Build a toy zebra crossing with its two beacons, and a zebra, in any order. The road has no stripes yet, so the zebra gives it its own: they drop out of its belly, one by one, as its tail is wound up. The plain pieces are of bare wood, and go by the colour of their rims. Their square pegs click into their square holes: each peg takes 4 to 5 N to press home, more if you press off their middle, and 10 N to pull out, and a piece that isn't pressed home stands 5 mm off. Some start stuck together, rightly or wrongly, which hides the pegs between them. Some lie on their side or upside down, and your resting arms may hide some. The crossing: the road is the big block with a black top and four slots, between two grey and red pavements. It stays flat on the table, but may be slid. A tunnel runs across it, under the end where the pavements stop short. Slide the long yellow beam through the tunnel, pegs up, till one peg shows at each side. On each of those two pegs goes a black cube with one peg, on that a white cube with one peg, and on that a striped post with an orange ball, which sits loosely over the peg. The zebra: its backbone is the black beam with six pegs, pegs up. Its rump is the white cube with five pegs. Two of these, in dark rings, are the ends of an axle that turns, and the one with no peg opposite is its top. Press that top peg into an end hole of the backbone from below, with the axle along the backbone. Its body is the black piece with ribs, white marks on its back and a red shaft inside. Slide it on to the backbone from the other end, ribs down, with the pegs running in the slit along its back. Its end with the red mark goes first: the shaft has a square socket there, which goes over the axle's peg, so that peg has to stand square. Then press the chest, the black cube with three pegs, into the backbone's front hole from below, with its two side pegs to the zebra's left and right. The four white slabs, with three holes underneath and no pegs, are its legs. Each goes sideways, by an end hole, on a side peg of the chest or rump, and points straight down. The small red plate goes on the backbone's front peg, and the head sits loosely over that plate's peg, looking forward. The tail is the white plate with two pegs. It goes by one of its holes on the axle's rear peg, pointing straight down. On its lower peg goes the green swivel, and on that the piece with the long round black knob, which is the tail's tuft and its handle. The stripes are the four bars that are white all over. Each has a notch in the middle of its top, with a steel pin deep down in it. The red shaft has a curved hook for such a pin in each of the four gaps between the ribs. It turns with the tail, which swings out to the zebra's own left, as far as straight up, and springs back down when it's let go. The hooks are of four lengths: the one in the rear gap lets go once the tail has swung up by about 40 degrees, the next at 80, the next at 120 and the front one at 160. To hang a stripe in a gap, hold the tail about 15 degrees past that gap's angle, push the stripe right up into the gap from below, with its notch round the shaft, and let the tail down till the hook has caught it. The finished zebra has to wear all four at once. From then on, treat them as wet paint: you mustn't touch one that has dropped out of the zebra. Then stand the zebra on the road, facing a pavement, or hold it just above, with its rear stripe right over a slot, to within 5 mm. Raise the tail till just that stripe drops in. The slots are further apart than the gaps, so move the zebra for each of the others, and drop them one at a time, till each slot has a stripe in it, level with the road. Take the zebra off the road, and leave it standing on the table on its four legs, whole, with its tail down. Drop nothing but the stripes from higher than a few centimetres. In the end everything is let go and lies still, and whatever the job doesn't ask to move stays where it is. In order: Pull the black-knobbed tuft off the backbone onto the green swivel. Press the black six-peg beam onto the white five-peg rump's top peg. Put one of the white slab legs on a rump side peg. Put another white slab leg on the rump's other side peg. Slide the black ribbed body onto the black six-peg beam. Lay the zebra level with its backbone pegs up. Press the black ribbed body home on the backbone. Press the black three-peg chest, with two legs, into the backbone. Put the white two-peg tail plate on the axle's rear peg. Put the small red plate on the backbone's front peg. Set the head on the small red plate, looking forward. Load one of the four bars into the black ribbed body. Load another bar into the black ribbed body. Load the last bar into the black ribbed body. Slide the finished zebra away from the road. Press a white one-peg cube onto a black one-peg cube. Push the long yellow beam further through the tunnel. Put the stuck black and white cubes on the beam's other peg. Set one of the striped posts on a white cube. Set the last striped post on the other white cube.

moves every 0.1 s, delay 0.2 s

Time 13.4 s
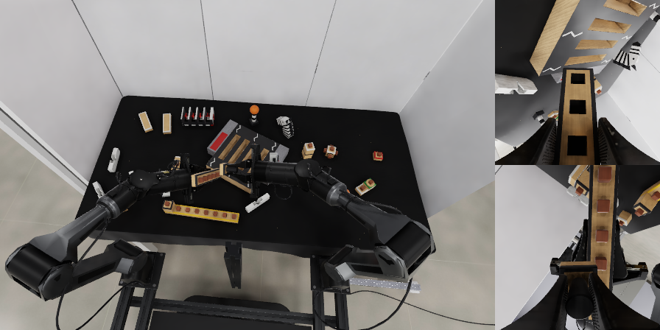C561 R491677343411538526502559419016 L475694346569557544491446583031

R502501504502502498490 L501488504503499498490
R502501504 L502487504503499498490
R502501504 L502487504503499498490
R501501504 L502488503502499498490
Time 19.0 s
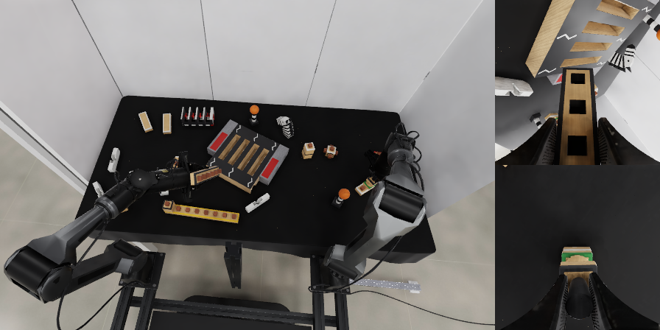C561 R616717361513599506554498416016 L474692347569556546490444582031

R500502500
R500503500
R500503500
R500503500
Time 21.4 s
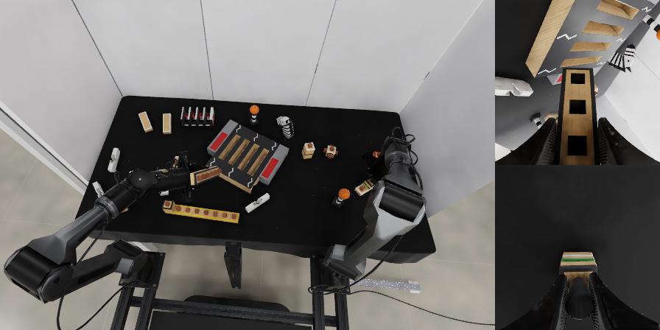C561 R616721361515599507554498416016 L474692347569556546490444582031

R497513493493500506490
R497513493495500506490
R497514493497500506490
R497512493498500504490
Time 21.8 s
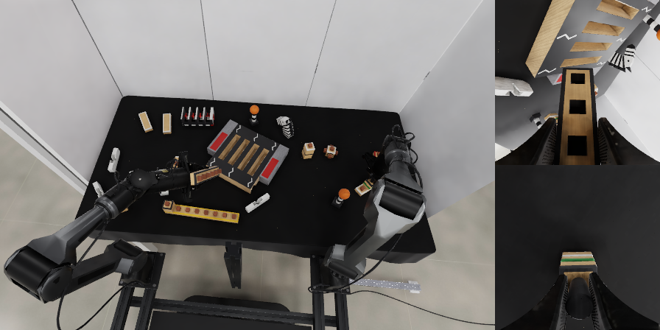C561 R616721361513599505554497416016 L474692347569556546490444582031

R497510494498500502490
R498505497500500500490
R500500500501501499490
R501496502502501498490
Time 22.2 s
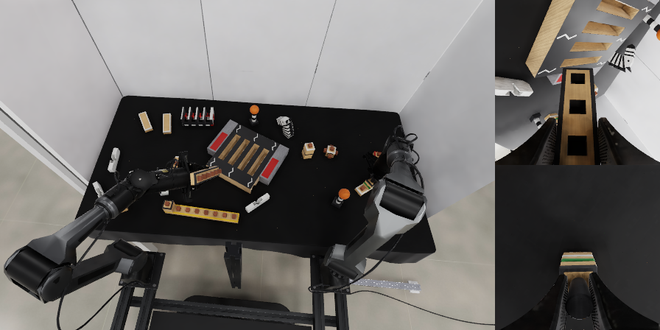C561 R616721361512599506555498416016 L474692347569556546490444582031

R502492505503500498490
R502491505503500498490
R501491505503500498490
R501491505503500498490
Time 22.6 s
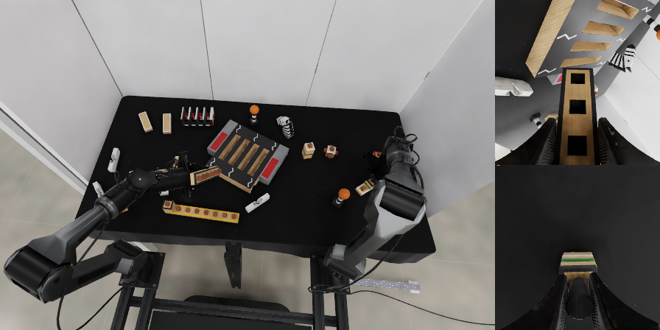C561 R616721361513599507554498416016 L474692347569556546490444582031

R501491505503500498490
R500492505503500499490
R500492505503500499490
R500493505
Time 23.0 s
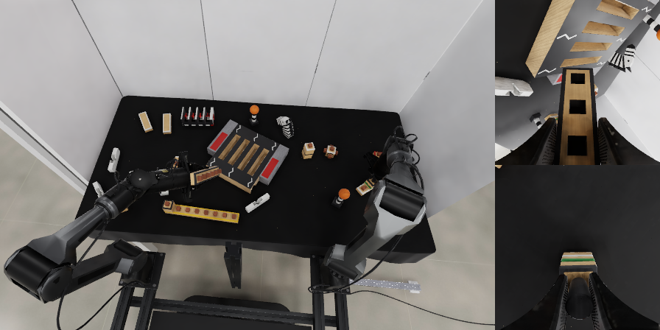C561 R617721361514599507554498416016 L474692347569556546490444582031

R500493505
R500494504
R500496503
R499497502
R499499502
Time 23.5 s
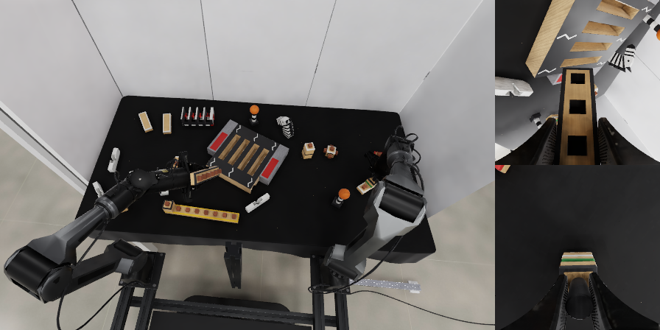C561 R617719362515598509554499416016 L474692347569556546490444582031

hold
hold
hold
hold
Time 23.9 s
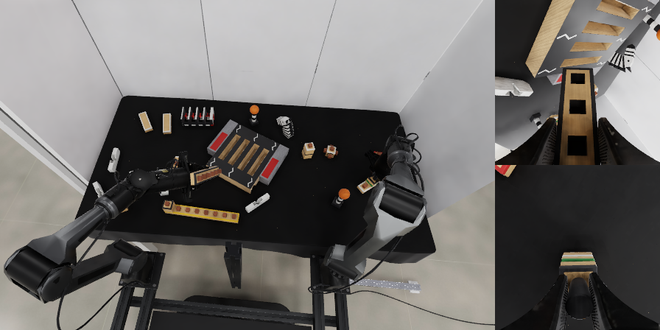C561 R617719362515598509554500416016 L474692347569556546490444582031

R499501499 L522504506499511501490
R499502499 L543508511499523502490
R499504498499500501490 L566514517500535500490
R498506498 L579519518501542497490
R498508497498500502516 L572520514502538494490
R497509496497500502516 L561519509503532492490
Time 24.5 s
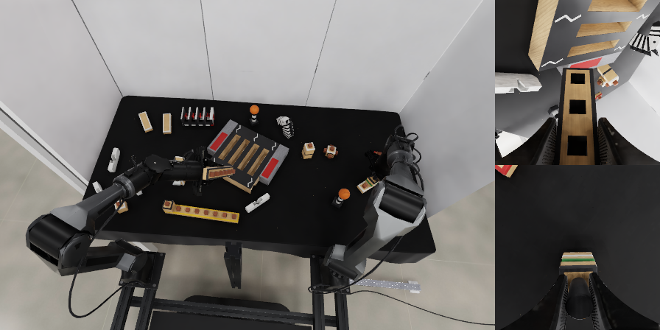C561 R617719362515598510554500416016 L490697352578558523516446583031

R497509496497500502513 L536511503502519494490
R497508496497500502500 L519504500501510496490
R496500495 L508499498500504498490
R496493495 L505498498
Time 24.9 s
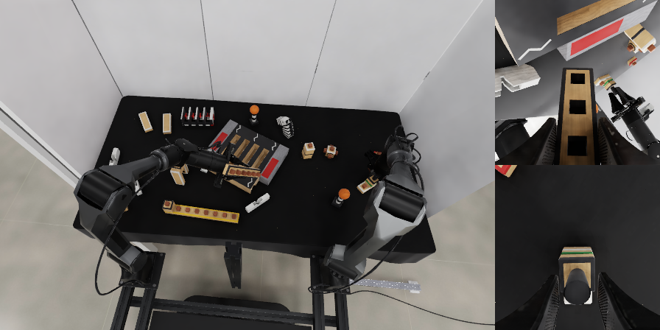C561 R617719362515598509554500416031 L504703355585553503533443575031

R492480495498499501500 L505499497
R489468496499498501500 L505499497
R476464504504490498500 L504500498
R464465511507482496500 L502500499
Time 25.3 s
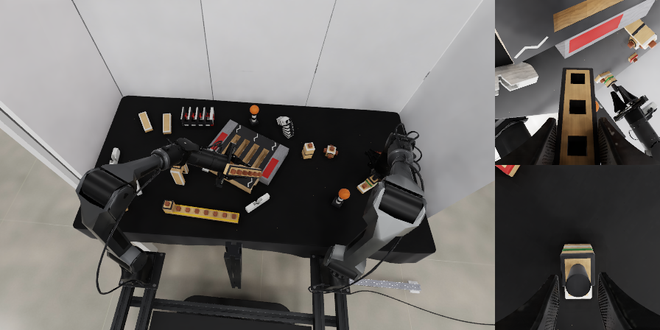C561 R616714363515598510555500416031 L505702355585552502533443575031

R447472518512471493500
R436478522515464490500
R429484521518459489505
R428486519520457488505
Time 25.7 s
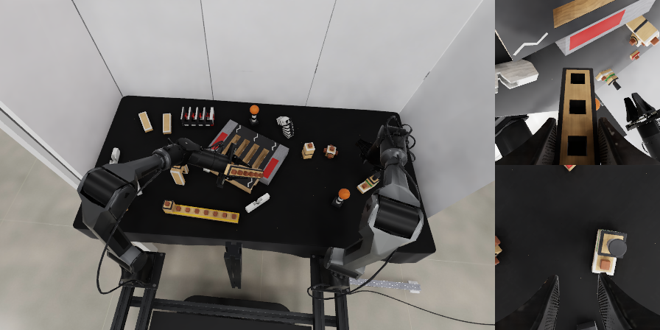C561 R600702368517595527574506433031 L505702354586552501534443575031

R427487513521457488509
R426486509521457487507
R425485502522457488510
R425485497523457489507
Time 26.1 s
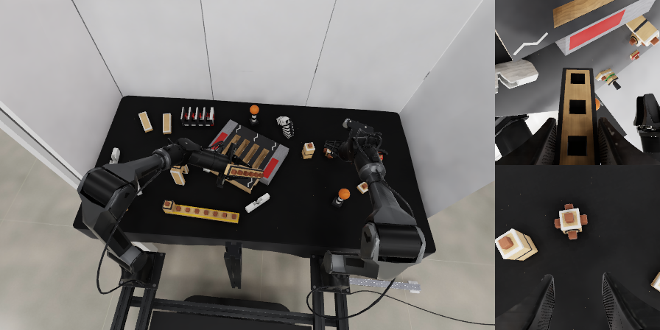C561 R575697374507584554597506477041 L505702354586552501534443575031

R425484490524457490510
R424483485525458490507
R426482478526458490510
R427482473527459491507
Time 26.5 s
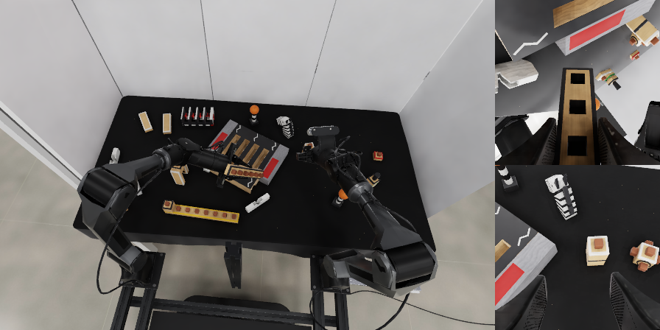C561 R550691372484567573597497525053 L505702354586552501534443575031

R424479460531456492505
R419477450534453494500
R429479448533457496500
R441483451529464497500
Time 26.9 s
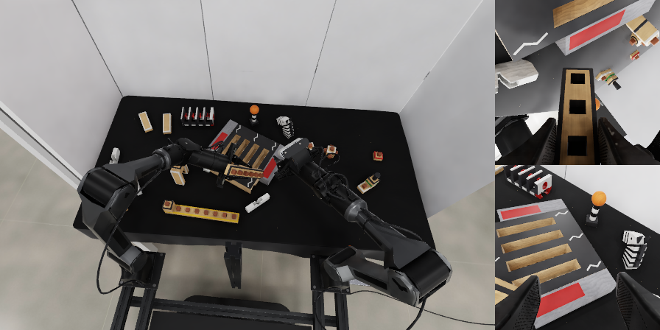C561 R524684361450545575573476563061 L505702354586552501534443575031

R450487454527469499500
R453490455527470500500
R464496467521477501500
R473502478515484501500
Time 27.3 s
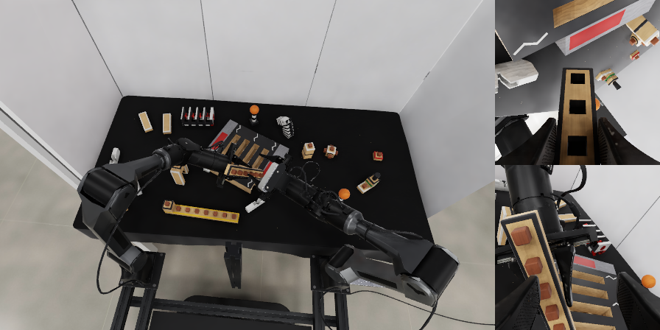C561 R505678345423523560544451575061 L505702354586552501534443575031

R486505489508492500500
R494506495504496499500
R498507498
R499508499
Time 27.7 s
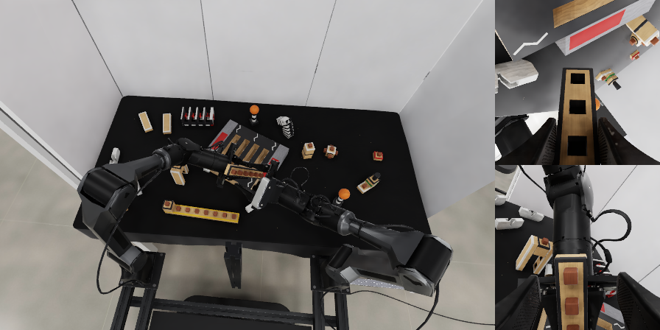C561 R499677340415514551535442573061 L505702354586552501534443575031

R500508500
R500508500
R500506500
R500504500
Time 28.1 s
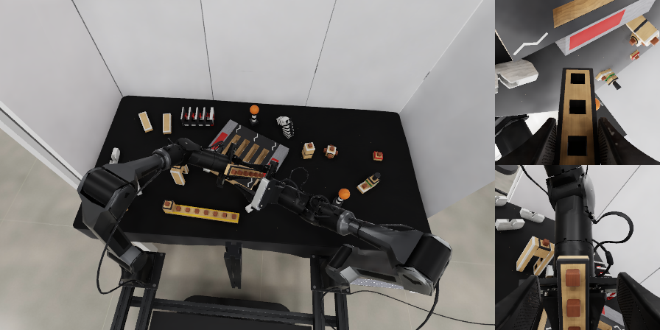C561 R498678340415514551534442574061 L505702354586552501534443575031

hold
hold
hold
hold
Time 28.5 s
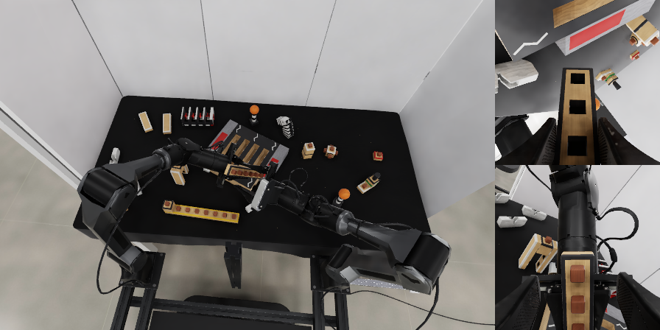C561 R498679340415515551534442574061 L505702354586552501534443575031

R497501501
R495501503
R489501507
R484500510499500502500
R482497511
R484496511
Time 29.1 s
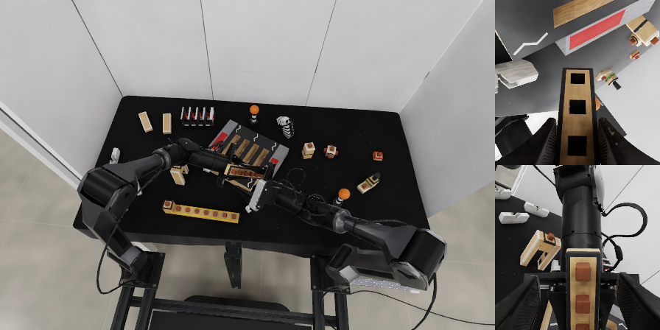C561 R496681341415517550532442575061 L505702354586552501534443575031

R488494508
R491494506
R494494504
R496494503
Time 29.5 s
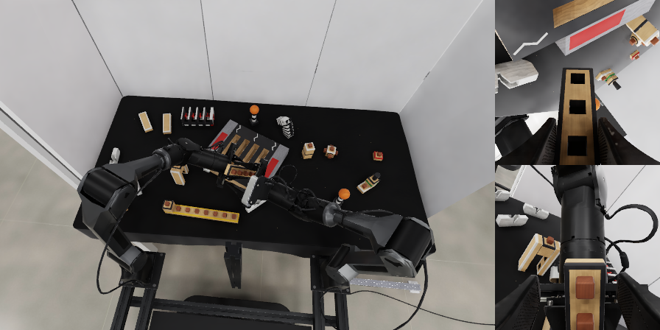C561 R492682343415517550532442575061 L505702354586552501534443575031

R498493502
R498493502
R498493502501500502460
R498493502501500502460
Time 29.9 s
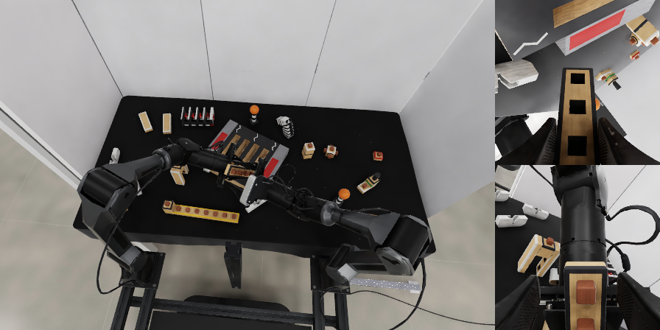C561 R491682344415517550532442575061 L505702354586552501534443575031

R499495502500500502460
R499498500500500500469
R499498500500500500469
R499498500500500500469
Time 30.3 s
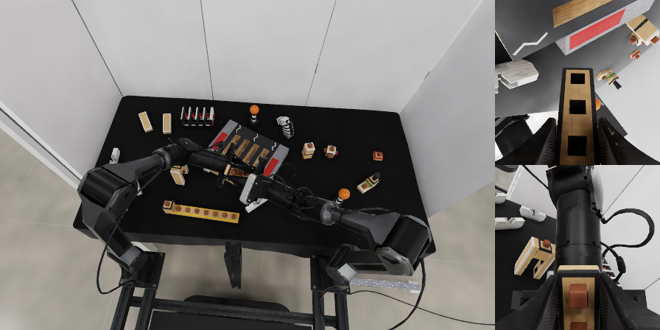C561 R491681344415516550533442574031 L505702354586552501534442574031

R499498500
hold
hold
hold
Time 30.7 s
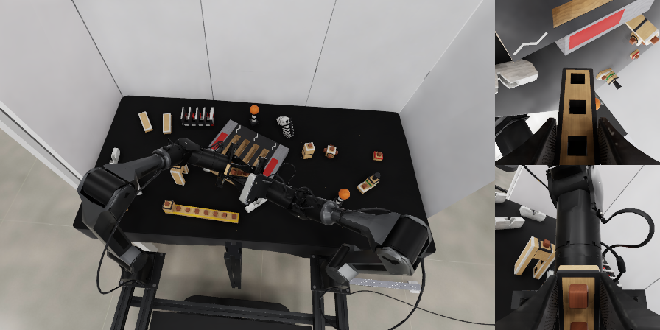C561 R491681344415516550533442575031 L505702354586552501534442574031

L500500500500500500516
L500500500500500500516
L500500500500500500514
R501502500
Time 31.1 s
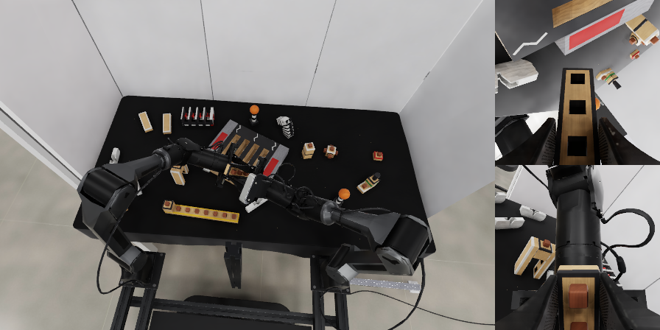C561 R490680344415515550533442574031 L505702354586552501534442574044

R502502500
R502502500
R502502500
R502502500
R501502500
R501502500 L493496500
L487492500
L475487500
L466483499501501501500
R502498502 L453490506505502507500
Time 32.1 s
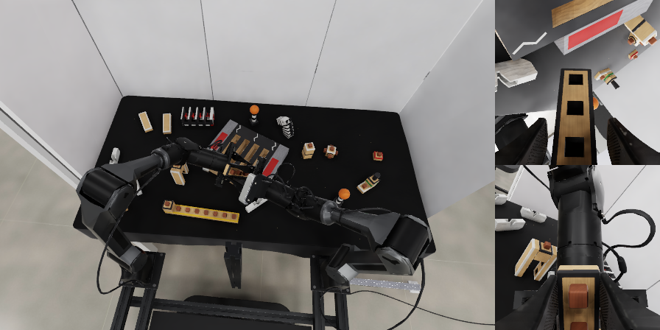C561 R490681344415516550533442575031 L503700355586551502532442575045

R503497504500502500490 L445499513508503512500
R513494519497508499490 L437511529512504520500
R523492534495514497490 L433518542516505525500
R538495555488523495490 L431523551518507529506
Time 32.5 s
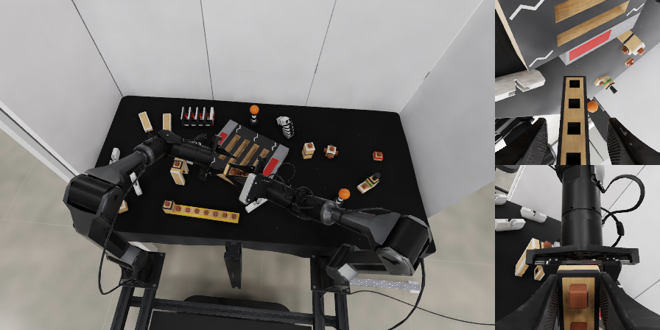C561 R491681345415516551534443575031 L487698361581558505538441571045

R548498567482530494490 L430528555517508531506
R562509576473537494490 L429529556516509532508
R572518579467541495490 L429527556516510533505
R570525566467538497490 L428524556515511534507
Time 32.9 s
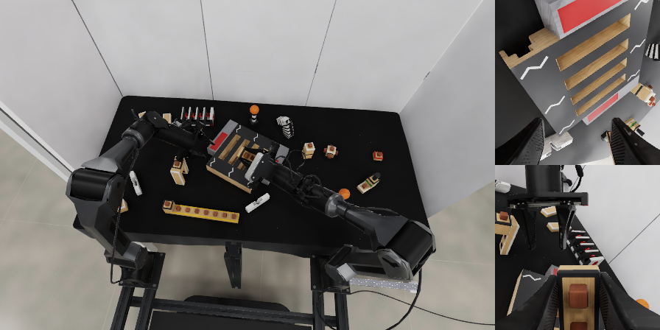C561 R505679365435531570552451570031 L466705380561578514560443556053

R563527551469533499490 L427522557514512534505
R565527542469533501490 L426520559514512535505
R570527540468534501490 L426518560513513536500
R576528534467536504490 L432519561511514536500
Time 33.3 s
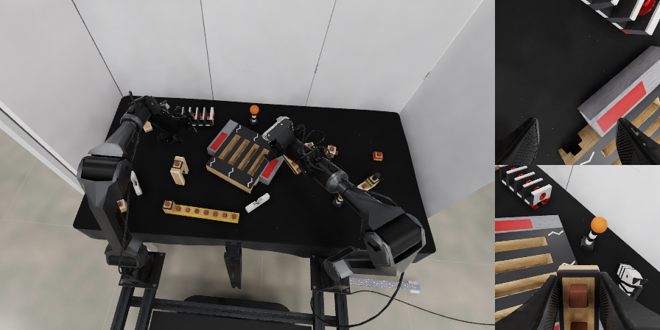C561 R527687384466557575578472557031 L445712399533592523583460539060

R578529528466537505490 L437520562510515535500
R579531520467538506490 L452520552507512528500
R580531515467538507490 L464519542505510522500
R579536507468537507490 L478512524502506513500
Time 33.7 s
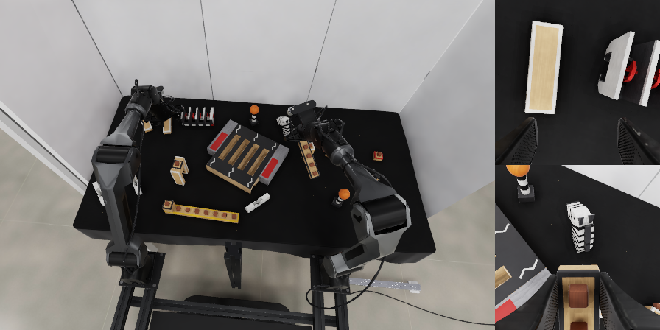C561 R553696395492581558596491526031 L426719420504595532597489521061

R577541502468536507490 L486506512501503508500
R562546496473529505490 L491501503500501505500
R547548492477522504490 L492499501500501503500
R526539492485513503490 L493498500
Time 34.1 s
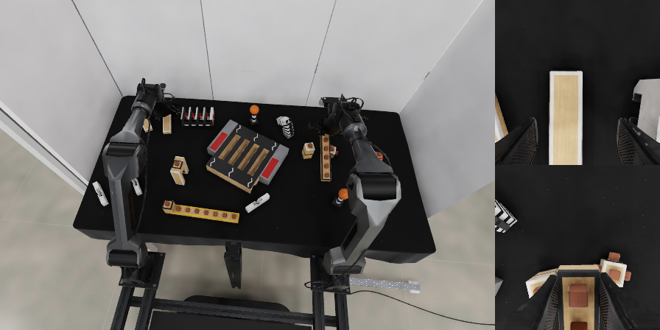C561 R578708398504595530599499488031 L423723426497594534599497517061

R513528494491507502490 L493499500
R504515497495503502490 L495499500
R501508497497502501490 L496500500
R501504498 L498500500
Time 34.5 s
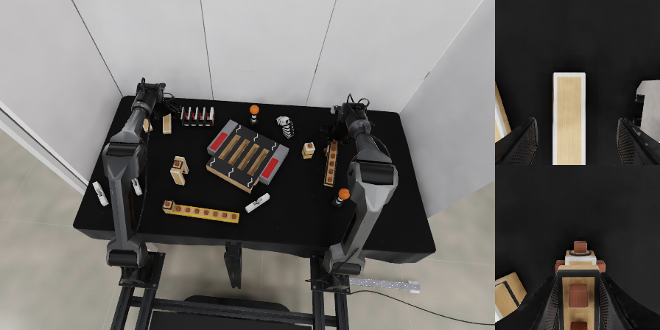C561 R584719396505598517597499478031 L422723426496594534599498516061

R501503498
R501502498
R501502498
R501502498
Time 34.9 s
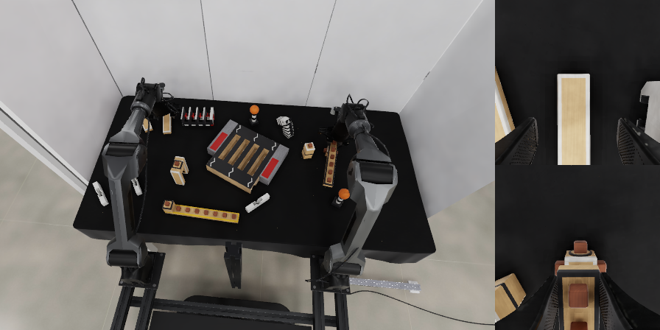C561 R584719396505598517597499477031 L421723426496594534599499516061

R501501498
R501500498
hold
hold
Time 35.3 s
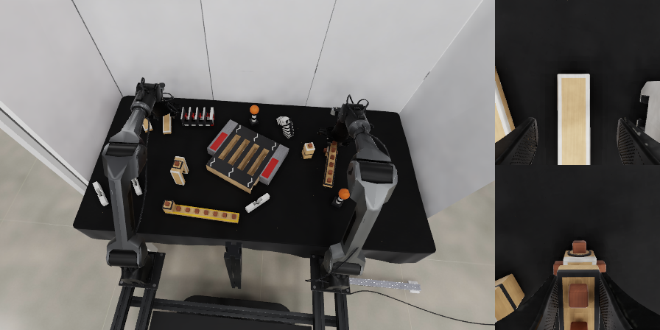C561 R584720396505599516597499476031 L421723426496594534599499516061

hold
hold
hold
hold
R500500501
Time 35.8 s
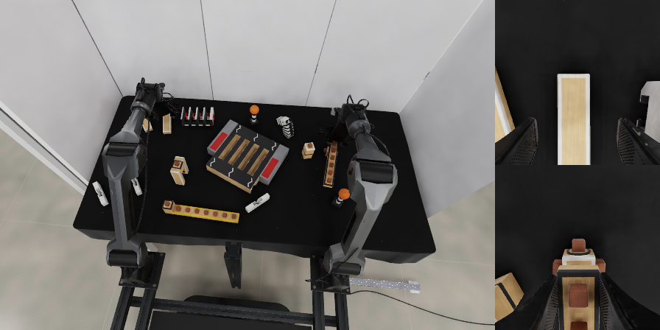C561 R584720396505599516597499476031 L421723426496594534599499516061

R500501501
R500503501
R501505500
R501505500
R501506500
R500506500
R500507500
R500507500
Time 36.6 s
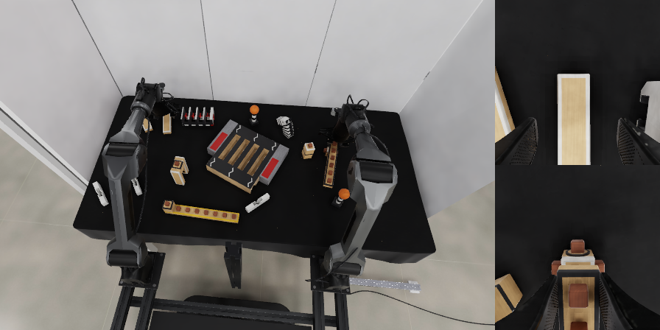C561 R585721396505599515597499476031 L421723426496594534599499516061

R500507500
R500507500
R500507500
R500505500
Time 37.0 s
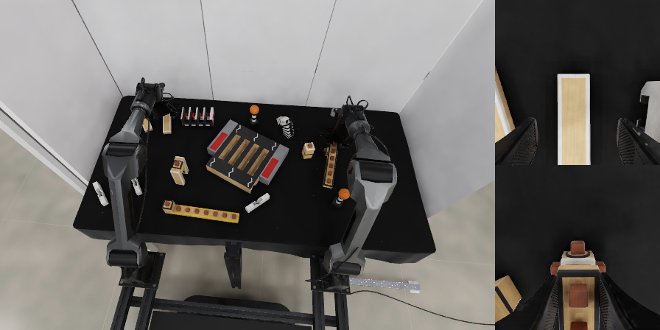C561 R585722396505599515597499476031 L421723426496594534599499516061

R500505500
R500504500
R500504500
R500503500
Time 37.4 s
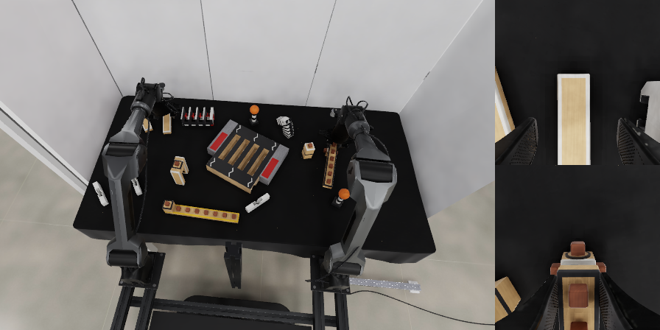C561 R585722396505599515597499476031 L421723426496594534599499516061

hold
hold
hold
hold
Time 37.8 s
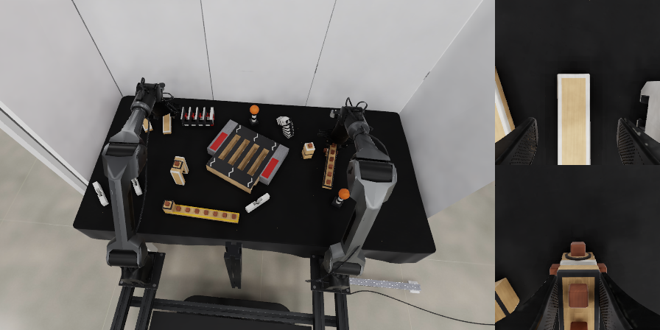C561 R585723396505599516597499476031 L421723426496594534599499516061

R500502499
R500504499
R500508497499499501490
R500511496
R500514494498499502490
R499518493497499502490
R499517492497499501490
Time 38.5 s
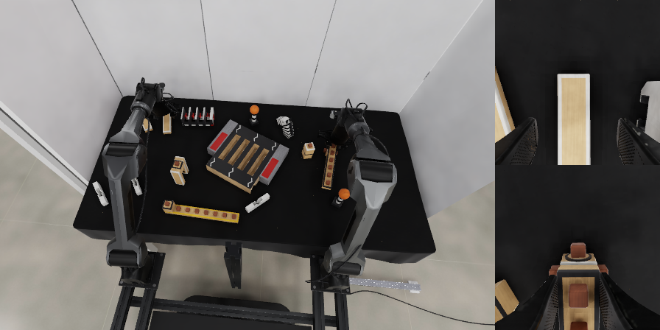C561 R585725396504599516597500476031 L421723426496594534599499516061

R499518492
R499518492496499498490
R499517493495499497490
R499517493493499499490
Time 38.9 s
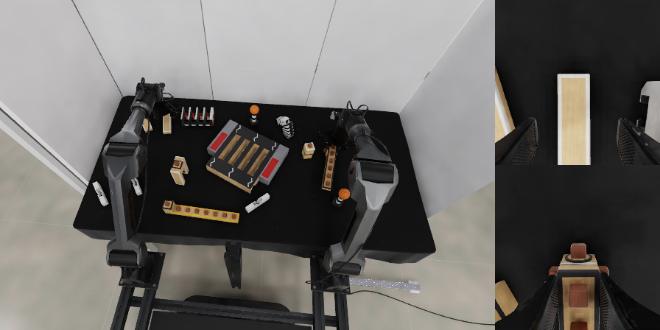C561 R585725396503598518597502476031 L421723426496594534599499516061

R500517492491499499490
R499517492491499502490
R498517492492499504490
R498517492495499504490
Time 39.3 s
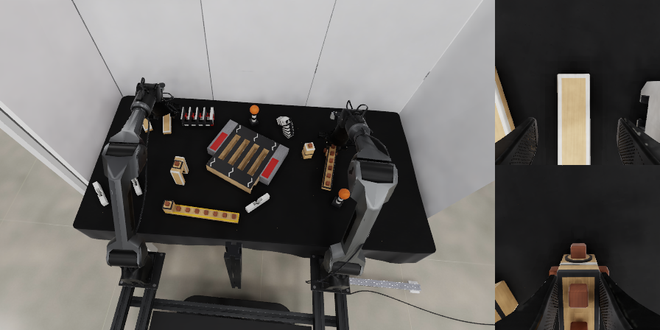C561 R585725396503599516597501476031 L421723426496594534599499516061

R498517492496499503490
R498515493497499500490
R498513494498499499490
R499507497499499498490
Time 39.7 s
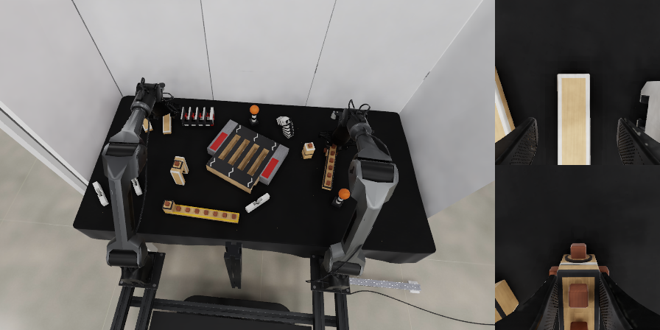C561 R585725396501599517597503476031 L421723426496594534599499516061

R498501500500499498490
R499497502501499498490
R500492504503499498490
R500492504503499498490
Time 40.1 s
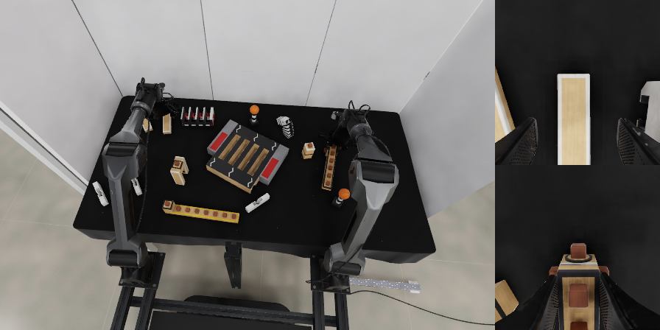C561 R585725396501598517597503475031 L421723426496594534599499516061

R500492504503499498490
R500492503502499498490
R499492502
R499492502
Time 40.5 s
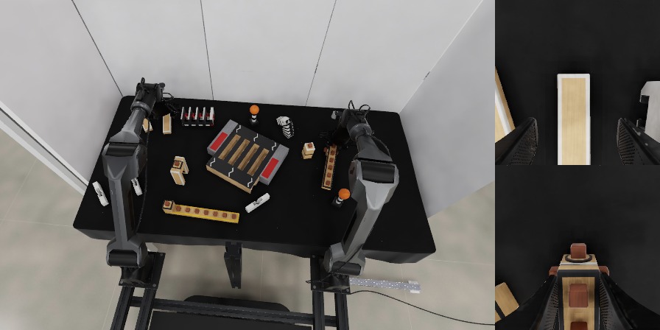C561 R585725396502598519597503475031 L421723426496594534599499516061

R499492502
R499492502
R499493502
R499495502
R500497501
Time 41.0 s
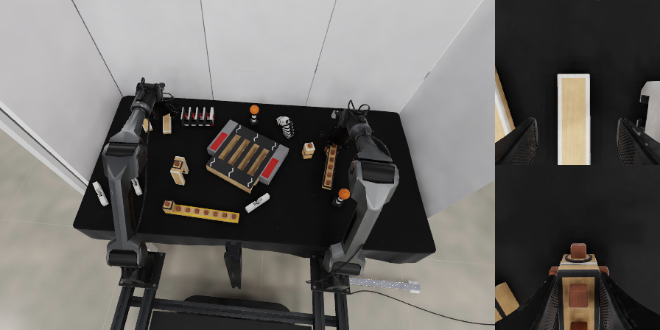C561 R585724397503598520597502476031 L421723426496594534599499516061

hold
hold
hold
hold
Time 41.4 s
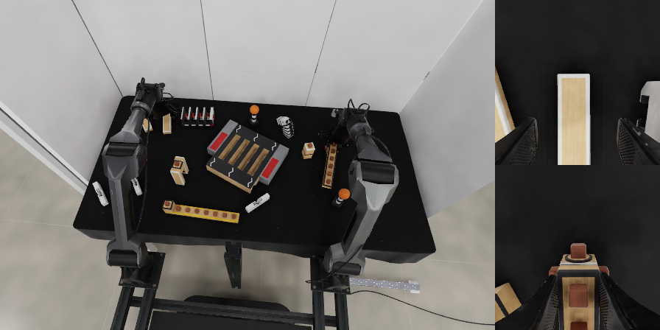C561 R585723397503598520597502476031 L421723426496594534599499516061

hold
R500490500 L498507504501499501500
R500479500 L496514507
R500475500 L495521510
R500475499 L496524512
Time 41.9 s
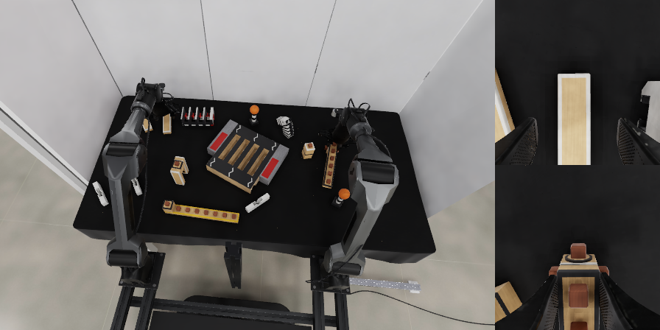C561 R585720397503598520597502476031 L421724426495594533599500516061

R500486499 L497518512
R500494499 L498510510
L499502508
L499498507
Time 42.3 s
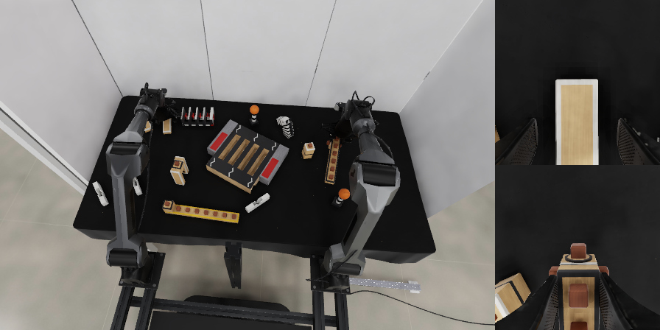C561 R585714397503598520597502476031 L420733428495595531599500516061

L499496506
L499497506
L499497505502500500460
L499497505502500500460
